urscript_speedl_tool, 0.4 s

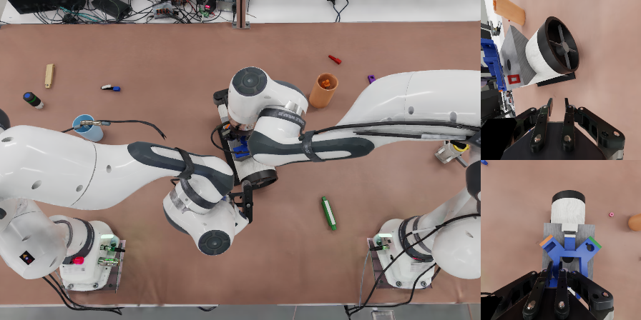R 1 830 390, -4 99 11, 94 0 35, 15. L -67 908 260, -1 79 61, 2 61 -79, 27. Camera 1038, 0 94 35, 100 0 0

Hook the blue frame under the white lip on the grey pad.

speedl(in_tool([0.001, 0.000, 0.001, 0.00, 0.00, 0.00]), a=5) # right
rq_move(254) # right
speedl(in_tool([0.000, 0.000, 0.000, 0.00, 0.00, 0.00]), a=5) # left
rq_move(172) # left
